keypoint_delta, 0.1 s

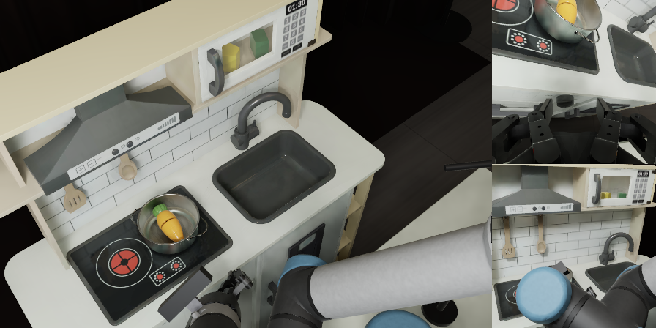R -45 871 431, 1 69 72, 71 -51 48, 54. Camera 914, 0 77 64, 100 0 0

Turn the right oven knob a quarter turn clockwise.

R515512484507502501501485509
